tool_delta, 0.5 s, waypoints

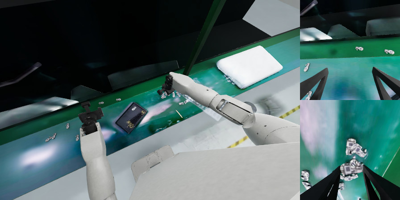R 168 823 503, -1 100 0, -55 -1 83, 45. L -395 706 274, -40 60 69, 90 14 41, 89. Base. Head -25 62. Camera 875, 2 89 46, 100 -2 0

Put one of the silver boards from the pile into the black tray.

R694514486501500475495 L500500500 B500500500 E500499
